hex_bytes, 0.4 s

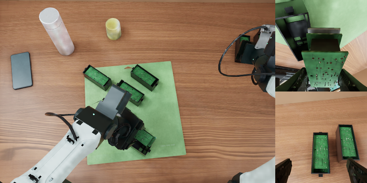R 404 742 444, 15 61 78, 98 0 -18, 75. L 5 752 140, 52 85 0, 55 -33 77, 34. Camera 863, 0 94 35, 100 -1 0

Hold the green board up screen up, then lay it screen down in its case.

7587FE88280080980032E8007FE8008017F37FEC14
